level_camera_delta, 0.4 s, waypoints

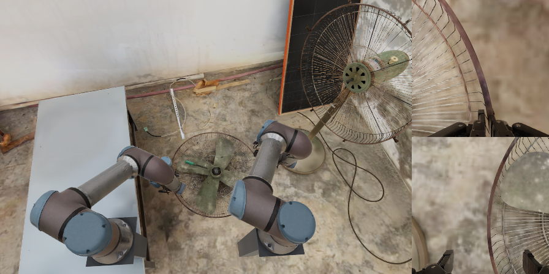R 420 1591 724, 0 100 -1, -99 0 -12, 88. L -249 1702 597, 1 100 0, -100 1 -3, 7. Camera 1339, 0 87 49, 100 0 0

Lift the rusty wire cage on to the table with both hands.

R492567465500500500500 L500500500500500500493
